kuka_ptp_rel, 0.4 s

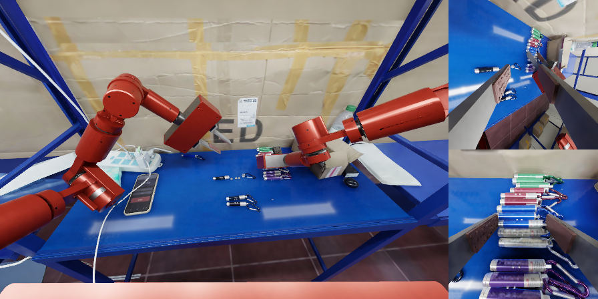R joints 31 94 -46 -90 68 42 106, 587 -192 17, 70 8 -71, 11 -99 -1, 72. L joints -153 -97 134 -97 -52 92 -88, 523 4 153, 25 -66 -71, 11 -71 70, 42. Torso joints 557. Base. Head 0 38. Camera 107 2 462, 79 -1 -62, 0 -100 0

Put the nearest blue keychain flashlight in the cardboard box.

R: PTP_REL {A1 0.38, A2 -0.09, A3 0.07, A4 0.00, A5 0.56, A6 0.01, A7 -0.51}
R: GRIP(30.5)
L: GRIP(41.7)
